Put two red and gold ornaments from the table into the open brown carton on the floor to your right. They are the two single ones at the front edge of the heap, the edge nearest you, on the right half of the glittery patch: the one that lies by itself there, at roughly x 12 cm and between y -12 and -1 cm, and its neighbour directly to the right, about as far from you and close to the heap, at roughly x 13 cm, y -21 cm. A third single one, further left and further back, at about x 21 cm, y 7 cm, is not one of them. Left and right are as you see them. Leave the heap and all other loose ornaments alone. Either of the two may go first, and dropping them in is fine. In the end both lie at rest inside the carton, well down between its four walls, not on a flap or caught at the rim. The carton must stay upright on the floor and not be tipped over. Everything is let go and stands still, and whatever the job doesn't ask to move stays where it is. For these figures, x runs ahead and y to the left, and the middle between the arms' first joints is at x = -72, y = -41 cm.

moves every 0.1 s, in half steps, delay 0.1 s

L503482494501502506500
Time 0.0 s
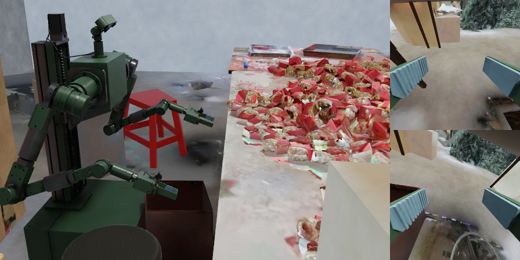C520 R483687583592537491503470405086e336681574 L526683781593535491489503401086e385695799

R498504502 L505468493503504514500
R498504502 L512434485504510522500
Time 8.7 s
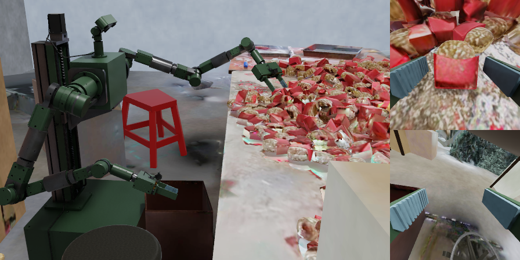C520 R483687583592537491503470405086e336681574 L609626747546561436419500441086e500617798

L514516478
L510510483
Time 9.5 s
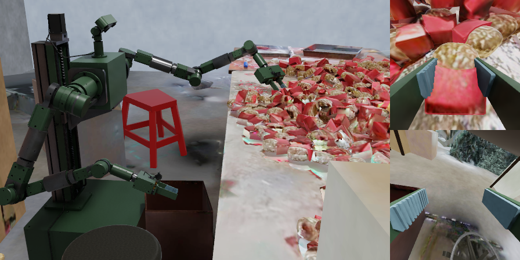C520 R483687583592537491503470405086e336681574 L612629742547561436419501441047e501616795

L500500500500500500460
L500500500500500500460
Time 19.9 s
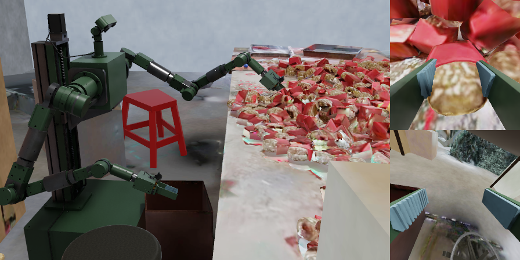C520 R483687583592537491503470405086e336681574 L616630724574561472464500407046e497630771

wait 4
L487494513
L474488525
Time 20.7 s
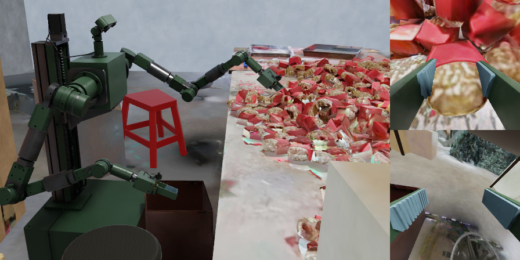C520 R483687583592537491503470405086e336681574 L612627727574561472464501407046e497633773

L445458536
L433444535
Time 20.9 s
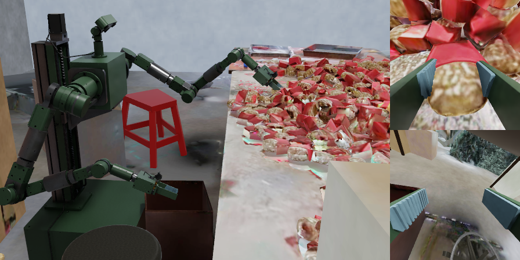C520 R483687583592537491503470405086e336681574 L609625730574561472464501407046e496634775

L408450524500506500490
L387460514500512500490
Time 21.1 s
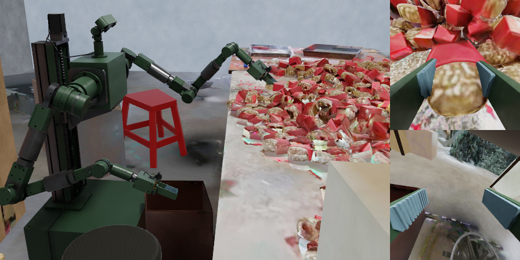C520 R483687583592537491503470405086e336681574 L599618734574561471463501407046e496636777

L374484503500516500490
L369500496500520500490
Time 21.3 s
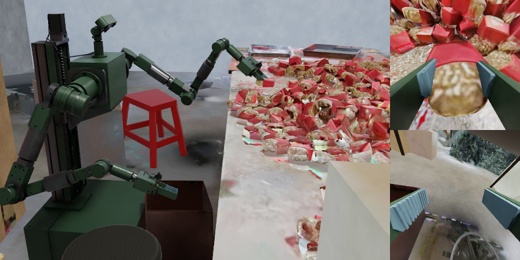C520 R483687583592537491503470405086e336681574 L586614735572561467458501409046e494640779

L368508492500520500490
L368506492500520500490e475544491
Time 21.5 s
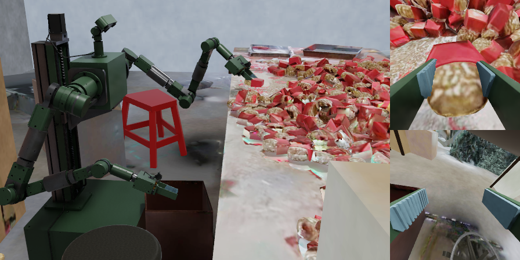C520 R483687583592537491503470405086e336681574 L572614734569561462452501413046e492645780

L366506490498520500490e477538488
L366506486498520500490
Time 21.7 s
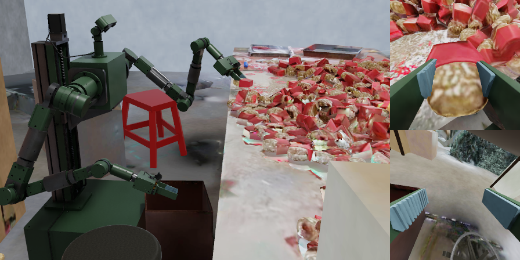C520 R483687583592537491503470405086e336681574 L562615734567561459447501415046e490648780

L371520477500518500490
L376530467500518500490
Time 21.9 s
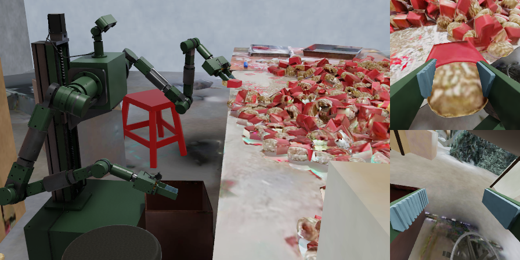C520 R483687583592537491503470405086e336681574 L544616732564561452440500420046e487653778

L388548451500518500490e467548508
L401562438500518500490e460556520
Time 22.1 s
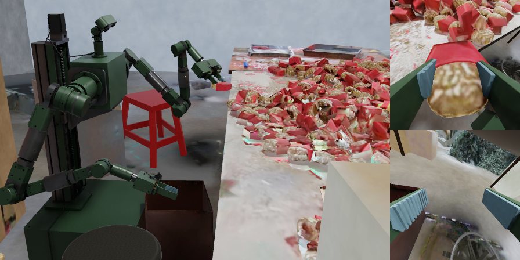C520 R483687583592537491503470405086e336681574 L531619728560561448435500424046e484657776

L424582428502514500490
L441590418500512500490
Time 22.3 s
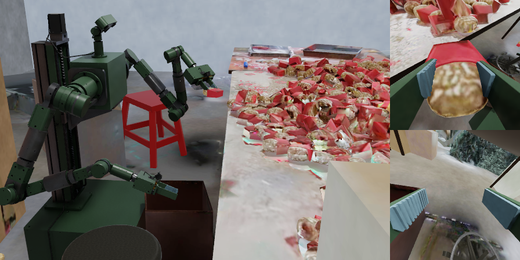C520 R483687583592537491503470405086e336681574 L523625723557561446431501428046e481661778

L455596414500510502490
L464598411500506502490e423566498
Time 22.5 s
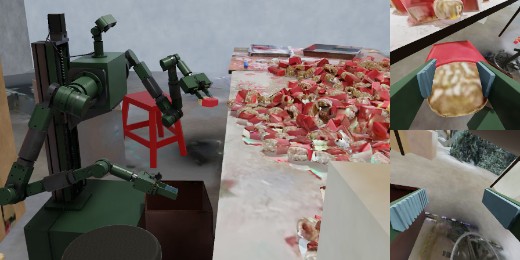C520 R483687583592537491503470405086e336681574 L516636712555561443427501431046e472671776

L468598411500506502490e424560500
L468598411500506500490
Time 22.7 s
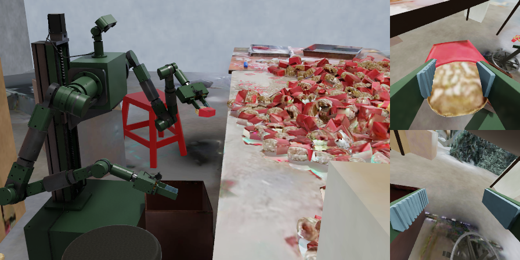C520 R483687583592537491503470405086e336681574 L513646702553561441426501433046e464678775

L471600413500506500490
L468598411500506502490
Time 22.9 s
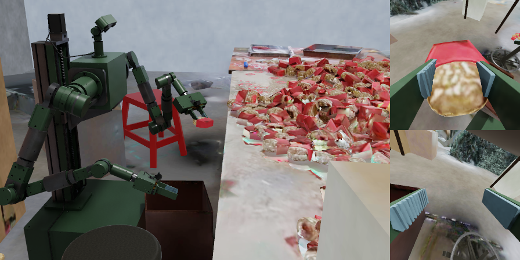C520 R483687583592537491503470405086e336681574 L510656693552561440424501435046e456684775

L469598413500506502490
L468598411500506500490e408536465
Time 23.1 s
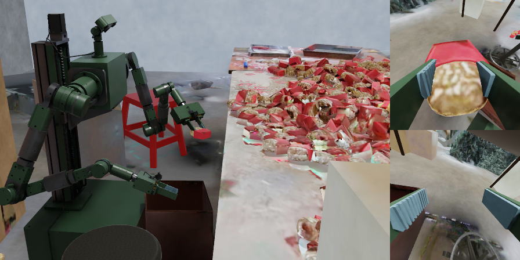C520 R483687583592537491503470405086e336681574 L507667684551561439423501436046e448688774

L468598411500506500490e403532456
L466596409498506502490
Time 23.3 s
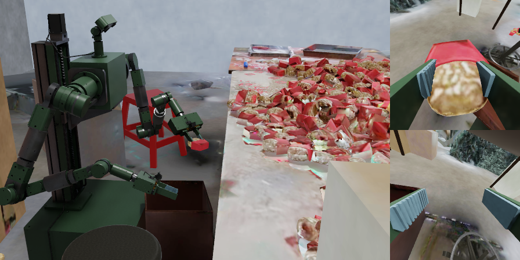C520 R483687583592537491503470405086e336681574 L504677674550561438421501438046e439691771

L468596411500506502490
L468596411500506500490e432510461
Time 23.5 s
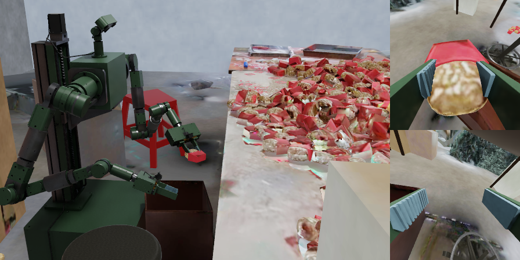C520 R483687583592537491503470405086e336681574 L501687665548561437420501440046e432693767

L469594413e431506453
L467594413498504502490
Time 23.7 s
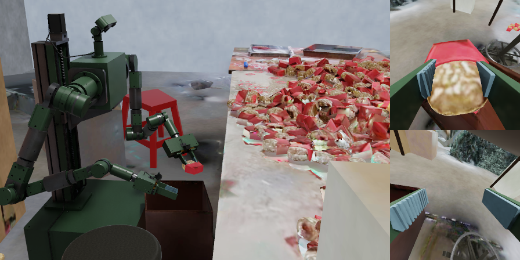C520 R483687583592537491503470405086e336681574 L498694657547561436419501442046e427694764

L474578426500506502490
L479564438e470494463
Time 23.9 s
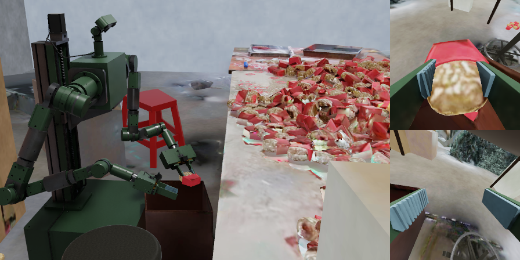C520 R483687583592537491503470405086e336681574 L495707647545561435418501443046e421694759

L485542457500502500490e470496467
L489528471
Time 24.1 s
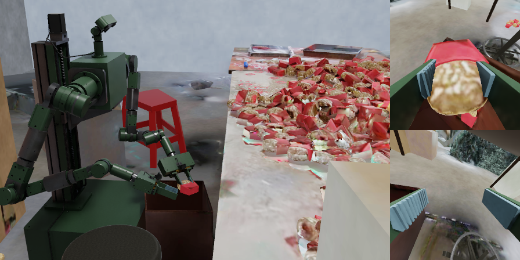C520 R483687583592537491503470405086e336681574 L493711642545561435417501444046e419694757

L497512486500502500540
L498502496498502500540
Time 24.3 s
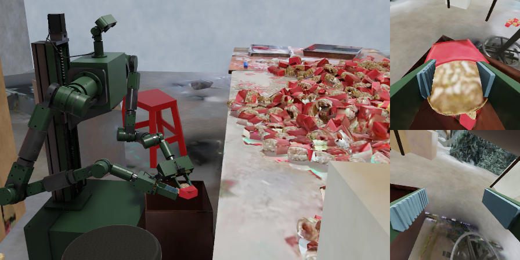C520 R483687583592537491503470405086e336681574 L492715638544561435417501444050e417693754

L500500500500500500533
L500500500500500500513
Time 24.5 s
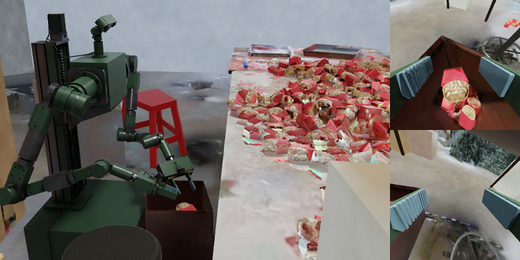C520 R483687583592537491503470405086e336681574 L492715638544561434417500445080e417693754

hold
hold
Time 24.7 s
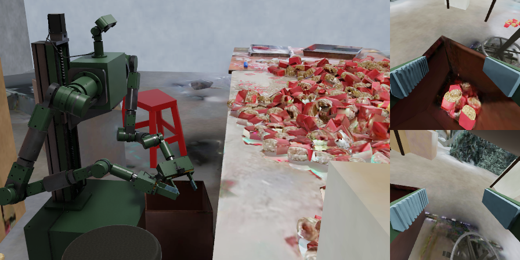C520 R483687583592537491503470405086e336681574 L492715638544561434417500445086e417693754

hold
hold
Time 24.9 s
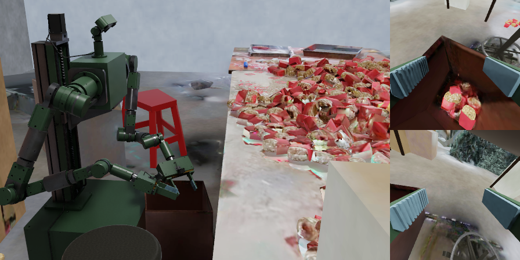C520 R483687583592537491503470405086e336681574 L492715638544561434417500445086e417693754

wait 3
L501488506
L501474512
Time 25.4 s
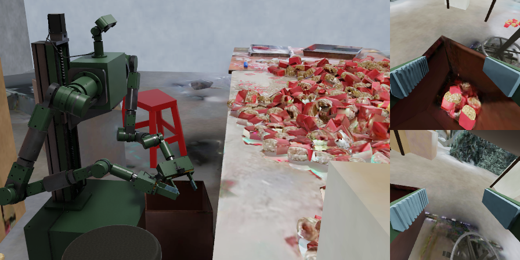C520 R483687583592537491503470405086e336681574 L492714638544561434417500445086e417693754

L502454522
L503436530
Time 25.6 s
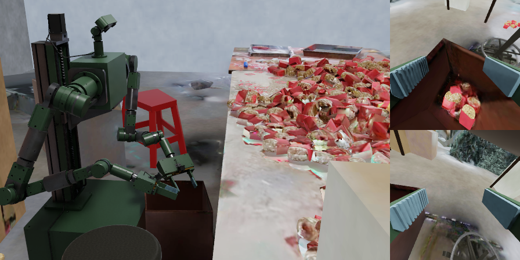C520 R483687583592537491503470405086e336681574 L492710640544561434417500445086e418694755

L503436530e500498496
L503442526e499498492
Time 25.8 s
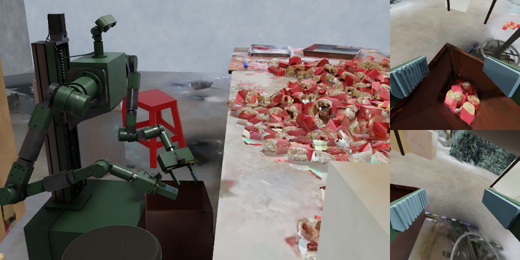C520 R483687583592537491503470405086e336681574 L492704643544561434417500445086e419694755

L502460518
L501474512
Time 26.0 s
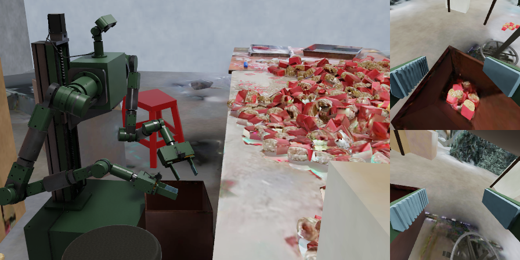C520 R483687583592537491503470405086e336681574 L492699646544561434417500445086e419693755

L501488506
hold
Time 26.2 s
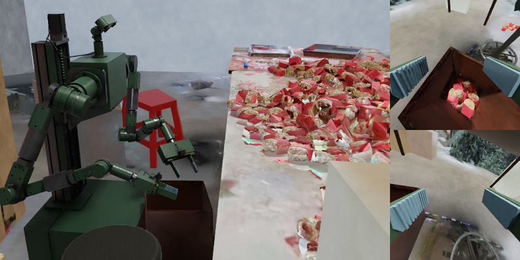C520 R483687583592537491503470405086e336681574 L493696647544561434417500445086e419693755

hold
hold
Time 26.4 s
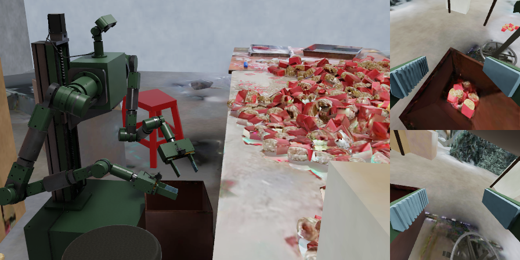C520 R483687583592537491503470405086e336681574 L493696647544561434417500445086e419693755

hold
hold
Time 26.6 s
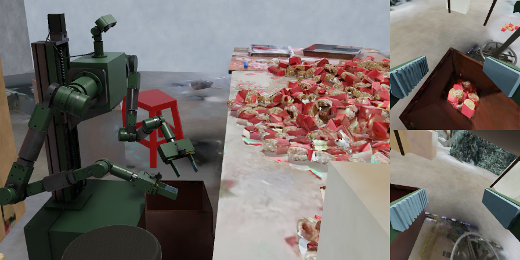C520 R483687583592537491503470405086e336681574 L493696647544561434417500445086e419693755

hold
hold
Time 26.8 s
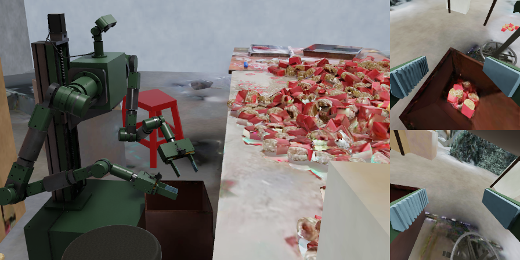C520 R483687583592537491503470405086e336681574 L493696647544561434417500445086e419693755

hold
hold
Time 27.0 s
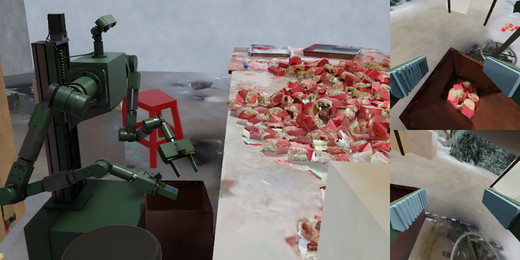C520 R483687583592537491503470405086e336681574 L493696647544561434417500445086e419693755

hold
hold
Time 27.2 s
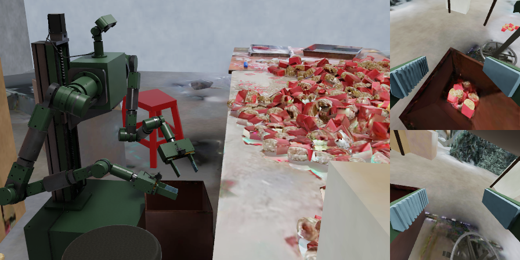C520 R483687583592537491503470405086e336681574 L493696647544561434417500445086e419693755

hold
hold
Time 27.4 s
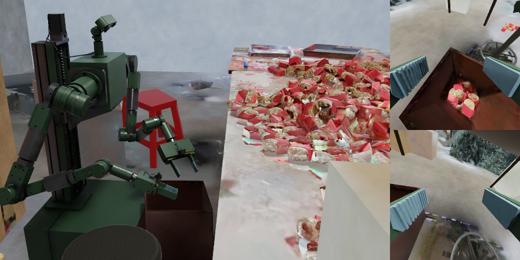C520 R483687583592537491503470405086e336681574 L493696647544561434417500445086e419693755

done
